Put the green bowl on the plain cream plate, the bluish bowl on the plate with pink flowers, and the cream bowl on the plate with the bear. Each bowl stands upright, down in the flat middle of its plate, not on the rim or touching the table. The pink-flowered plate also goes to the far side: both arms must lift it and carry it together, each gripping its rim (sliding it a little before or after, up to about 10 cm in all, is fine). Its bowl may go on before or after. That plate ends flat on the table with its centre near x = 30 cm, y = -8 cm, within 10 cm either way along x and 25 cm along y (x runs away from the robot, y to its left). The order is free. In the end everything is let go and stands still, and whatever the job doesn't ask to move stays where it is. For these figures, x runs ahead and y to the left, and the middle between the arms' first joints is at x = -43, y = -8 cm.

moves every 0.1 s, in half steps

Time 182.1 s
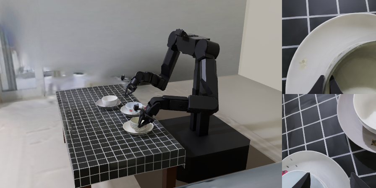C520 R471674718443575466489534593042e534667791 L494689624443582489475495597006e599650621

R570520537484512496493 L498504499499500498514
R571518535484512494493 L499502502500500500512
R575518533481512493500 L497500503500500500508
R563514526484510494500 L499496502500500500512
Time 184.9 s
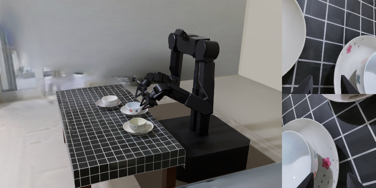C520 R488679727441571462500547588035e558673798 L498676668430572505461456581030e599668650

L510518551506508498500
L510518551505508497500
L509518549503508497500
L509516549504508499500
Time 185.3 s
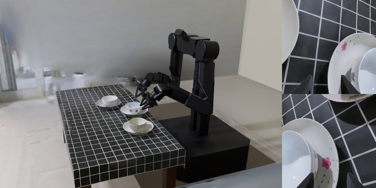C520 R488679727441571462500547588035e558673798 L498677671430571507461454579030e600670653

L511520549503508497500
L510518545503508497500
L507514540501508498500
L508514537501508496500
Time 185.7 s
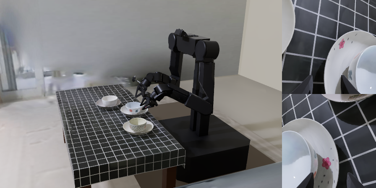C520 R488679727441571462500547588035e558673798 L499677672429570507461452578030e601670655

L509514535499510496500
L507512535499510498500
L509512533499510496500
L508510521499506496500
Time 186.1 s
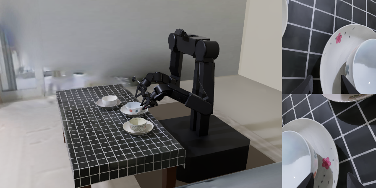C520 R488679727441571462500547588035e558673798 L499678676430571509463452580030e601670655

L503504510
L501502504
hold
hold
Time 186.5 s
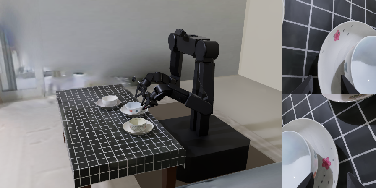C520 R488679727441571462500547588035e558673798 L500679677430571510463453580030e601670655

hold
hold
R495510497 L496510499
R492520494 L490520501
R485544492504502499500 L482544503
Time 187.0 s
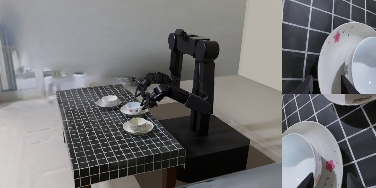C520 R487679726440569460498549587035e558673797 L498680677429570509464453581030e601670655

R480570489507502496500 L476560504
R484576488508500492500 L479562508505498495500
R487568491507500494500 L483552505503498495500
R487552491 L484540502
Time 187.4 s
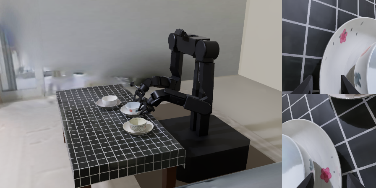C520 R484688723440570461498548588035e560673795 L494690679430571510464454581030e600671657

R492550492505502495500 L485534504
R494542493505502495500 L486524504
R495532495 L490516503
R494520500503500497465 L494506500504498499470
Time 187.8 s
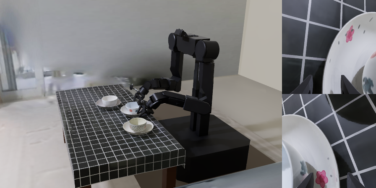C520 R484693721441571462500548588028e560674793 L493695679431572510464454581023e599672659

R494516502503500497465 L494500500504498499470
R494514502504500499479 L493496498502498501483
R497508497 L494496500502498501493
R497508497 L494496500502498501493
R497506497 L492494500502498501493
R499494496 L494482500
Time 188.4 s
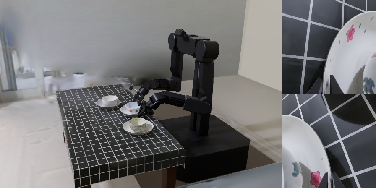C520 R483694722441571463501547588004e560674793 L493695679431572509463454581007e599672659

R499480496 L496470501
R497444497 L496438501
R493412496 L492406500
R483398492497498511496 L481392499497502511493
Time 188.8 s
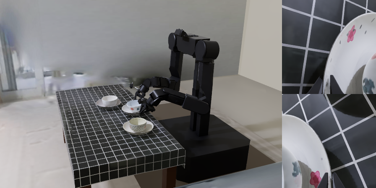C520 R485688722445576464505545589005e557674792 L495689679436576510459455579007e597671659

R478400494495498514496 L476396502498504515493
R485438498499496511496 L487436506499504511494e478496496
R491468496501496510496e488498501 L493468506496502507494
R493482498502496508496e496500501 L495484505
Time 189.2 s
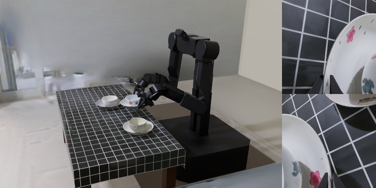C520 R484679722443573463503546589005e552673791 L493680678433573509460454579006e593671657

R494484500500498506496 L495486505
R494486500 L495486505
R496486499 L496486507
R496488499 L495486505
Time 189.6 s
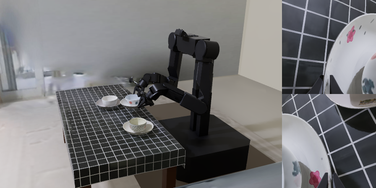C520 R484679721442573463502546589005e552673791 L493679678432573509461454580007e593671658

R496490501 L496488507
R496492501 L496492507
R498494501 L498494507
R498496501 L500498506
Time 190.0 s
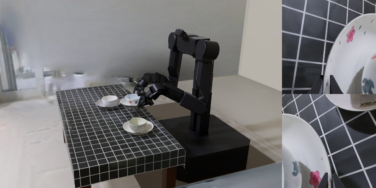C520 R483678722442572463501547588005e552673791 L493678678432572509461454580007e592671657

L500498506
L500500506
L499500504
R487498491 L487500497
R474498482 L475500490
R450500470 L452502476
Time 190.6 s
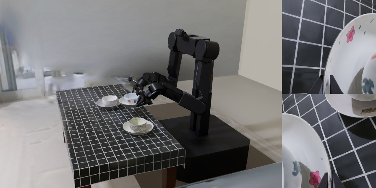C520 R480676721440571463501547588005e550672790 L489677678430571509463454581007e590670656

R437508457 L440508460
R441510452 L445512457
R444510447 L447512450503496497493
R442510445 L443512449505496497493
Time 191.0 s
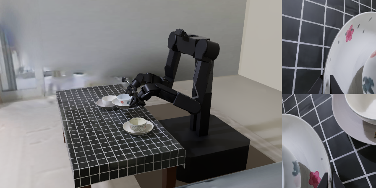C520 R468677716440571464501546589005e541671784 L478677673431571510465455582007e581667653

R437508442 L440510446505494497493
R434504441 L435506445503494497493
R437506442 L438510448505494497493
R437508444 L438512448505494497493
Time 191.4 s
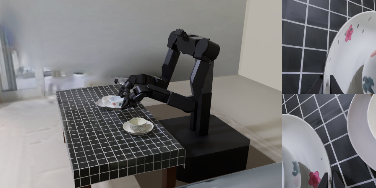C520 R455677709440571464501546589005e532667776 L465677665431571510465455583007e571662650

R439508442 L438512448505494497493
R436506441 L438512446507494496493
R438504440 L438510448507494496493
R439506442e441458452 L438512448507492496493
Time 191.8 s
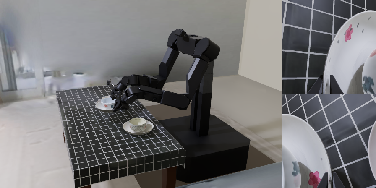C520 R442678701440571463501547588005e523662769 L452677658431572509466456583007e561656647

R439508442e442454454 L438516448507492496493
R446510446 L446518453510494497493
R452526445 L452534451507494496493
R459540449500498494495 L458548453507492496493
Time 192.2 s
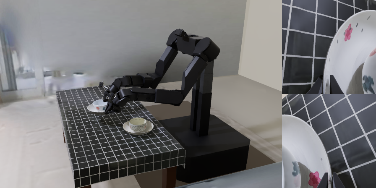C520 R430680694439570463500547589005e514655763 L440680651430571509467456583007e551648646

R475538461502498491495 L472546466509492494493
R487538468500498494496 L486548473509492494493
R492536469 L489544476508492498493
R496536470e481478484 L491542475508492498493
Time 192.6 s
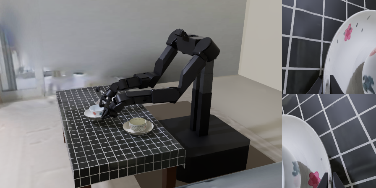C520 R426688692440571464502546589005e511652759 L436687648431572509466457583007e546644647

R499524473e482480488 L496532478510492497493
R499514480 L500524484510492497493
R498508484 L497518488508492500493
R500510485 L499518490508494500493
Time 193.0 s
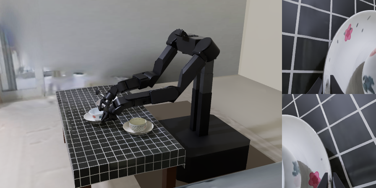C520 R425692691441572464501546589005e509650759 L436692647432573510465457583007e544643647

R502512485 L501518489508494500493
R502508483 L501516487508492500493
R502510483 L501516487508492500493
R502508483e486486495 L501514487508492500493
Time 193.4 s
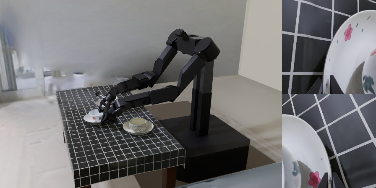C520 R425694690440571463501547588005e509650759 L435694647431572509465456583007e544642647

R505508482e488488495 L505514486508492498493
R505504488 L506512490508494498493
R507506488 L506510492508494498493
R507506488 L504508493508494500493
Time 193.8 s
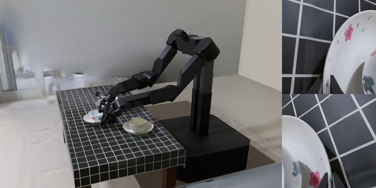C520 R425694690440571463502547588005e508649759 L435694647431572509465456583007e543642647

R506506490 L506510492508494498493
R508506490 L506510492508494498493
R506506490 L505510495506494498493
R506506492 L505508495
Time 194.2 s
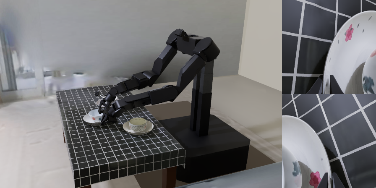C520 R424694690440571463501547588005e508648759 L435695646431572510464454581007e543642648

R506504492 L505506497
R506504492 L503504497
R506504492 L501502496
R507504494 L501502498
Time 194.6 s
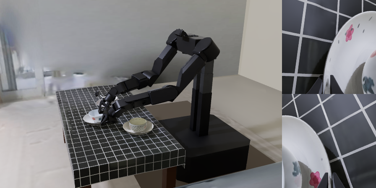C520 R424694689440571463501546589004e507648758 L435695646431572510463454581007e543642648

R507504494
R507504494
R507504494499500498514 L501502498500500500509
R505504495
R505502497
R500504506500500500491
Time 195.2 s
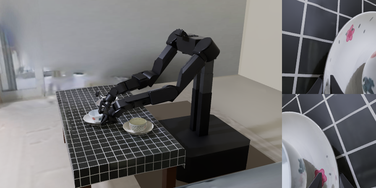C520 R425694688441572463501547588015e508648757 L435695646431572509463454581007e543642648

R498504509500500500490
R498506509500500500495
R498502507 L497496505
R498502507 L497496505
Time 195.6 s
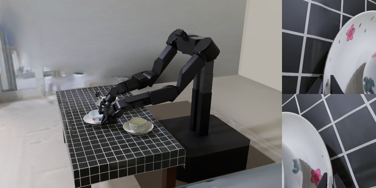C520 R426694688441572463501547588006e508648757 L436695645432572509462454580008e543642647

R498502507 L497496505
R498502507500502500515 L497496505501502502514
R498502507500502500515 L497496505501500502514
R499504511502502499509 L500498500500498500509
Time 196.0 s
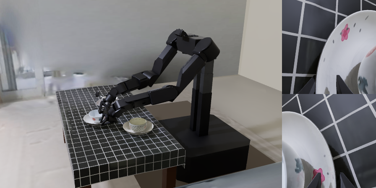C520 R426694687441571462500547588020e508648757 L435695646431572510463454581020e543642648

R498504509 L503502495
R496502509 L502502493
R496500507 L502502493
R497492511500502500509 L506494490500500500509
R498484515500500500509 L507486488500500500509
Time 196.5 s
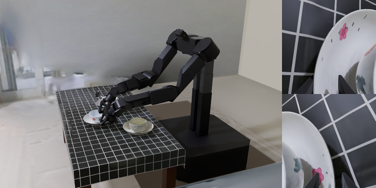C520 R426693687442572462501547588026e508648758 L435694647432572511464453581027e544643648

R500458523499500502507 L513462478500498500507
R501448541 L517440464
R506434554502502506505 L526420458497498505505
R514424552502500506505 L535414460497498505500
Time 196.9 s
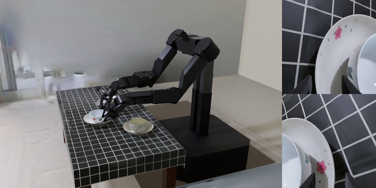C520 R428683693443573463502547588032e508651764 L440684645433573512463453580033e549646645

R530424550500498506510 L552422469497498505509
R541428551500498506507 L563426479495498505507
R534448543500500506507 L550444486495500505507
R522464529500500506500 L534458489497500505500
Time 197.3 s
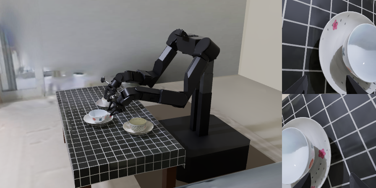C520 R435671700442572462501548588042e510653772 L449673643432573512463453580042e558650641

R510484516 L515474488
R502498514 L508488483
R496508518 L507502481
R497510519 L507504481
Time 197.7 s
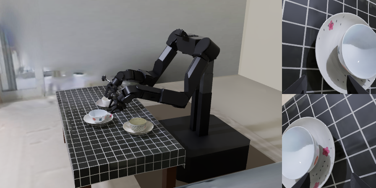C520 R436669700441571460500549587043e510653773 L450670644431572512465452580042e559650640

R496510518 L507504481
R496508518 L505504480
R499506513 L504504484
R500504506 L502502493
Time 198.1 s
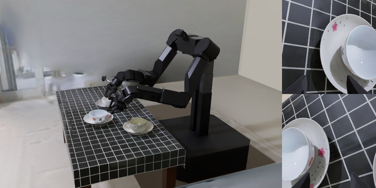C520 R436670702441571462501547588043e510654774 L451670642431572511463453580042e559650640

hold
hold
hold
hold
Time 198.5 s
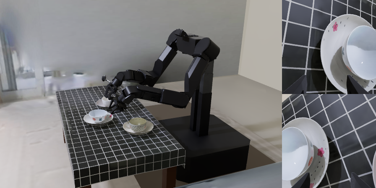C520 R436670702441571462501547588043e510654774 L451670642431572510463453580042e559650640

hold
hold
hold
hold
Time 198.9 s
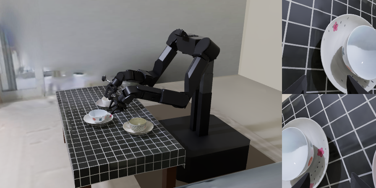C520 R436670702441571462501547588043e510654774 L451670642431572510463453580042e559650640

hold
hold
hold
hold
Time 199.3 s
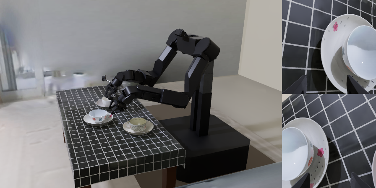C520 R436670702441571462501547588043e510654774 L451670642431572510463453580042e559650640

done
